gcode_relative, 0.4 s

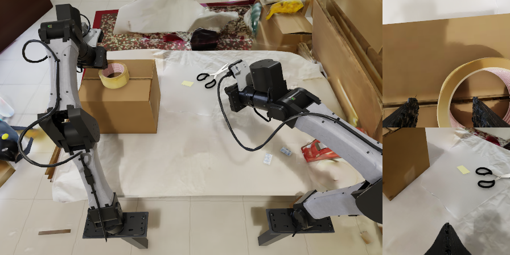R 340 -70 282, 68 48 -55, 57 -82 0, 0. L 484 369 277, 51 -4 -86, -11 -99 -2, 46. Camera -162 49 844, 55 0 -84, -2 -100 -1

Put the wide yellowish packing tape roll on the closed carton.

T2 G91 G1 X-56.5 Y9.8 Z22.0 A-0.8 B-7.8 C2.0 S46.0
